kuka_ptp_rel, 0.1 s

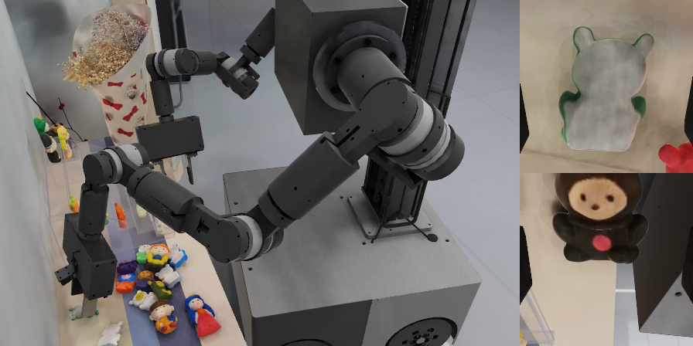R joints 134 -99 42 78 45 -96 -43, 418 -77 45, -7 39 -92, -98 -20 -1, 56. L joints -132 -92 145 -66 -15 89 -73, 623 264 45, 27 12 -95, 41 -91 0, 56. Torso joints 240. Base. Head 0 55. Camera 388 913 829, -14 -77 -62, -98 18 0

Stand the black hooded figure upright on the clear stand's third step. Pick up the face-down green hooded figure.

R: PTP_REL {A1 -0.28, A2 0.10, A3 0.07, A4 -0.32, A5 0.05, A6 0.53, A7 -0.31}
L: PTP_REL {A1 0.16, A2 0.00, A3 0.00, A4 0.12, A5 0.10, A6 -0.28, A7 0.00}
L: GRIP(55.6)
